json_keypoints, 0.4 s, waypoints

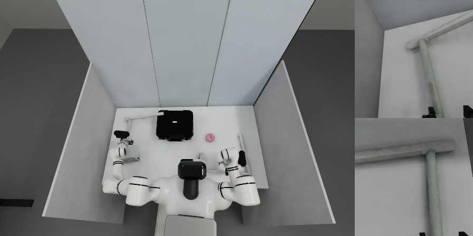R 211 -272 90, -1 -15 -99, -100 5 0, 50. L 425 438 91, 55 10 -83, -8 -98 -17, 51. Camera -150 47 1473, 49 1 -87, 0 -100 -1
{"right": {"points": [211.8, -253.8, 208.5, 246.0, -273.7, 89.9, 175.8, -270.0, 89.9]}, "left": {"points": [359.0, 426.0, 190.5, 422.6, 403.1, 85.2, 428.0, 472.8, 97.1]}}

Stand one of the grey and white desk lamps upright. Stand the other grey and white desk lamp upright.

{"right": {"points": [210.7, -258.3, 184.6, 244.3, -278.2, 65.9, 174.9, -274.9, 66.0]}, "left": {"points": [371.4, 436.6, 172.2, 434.2, 413.7, 66.5, 440.0, 482.8, 78.4]}}
